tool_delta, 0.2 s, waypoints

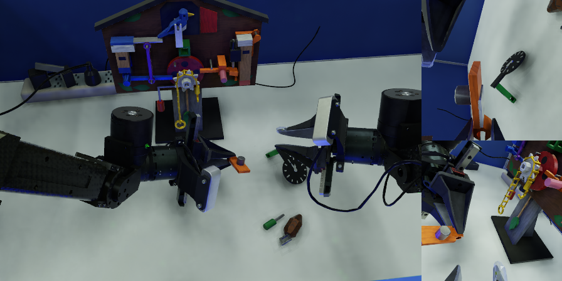R 123 471 437, -93 20 30, 22 -35 91, 24. L 30 517 435, 92 26 29, -16 93 -33, 13. Camera 618, 0 73 68, 100 0 0

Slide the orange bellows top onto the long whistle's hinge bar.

R524457531528508482501 L512484470515501538487
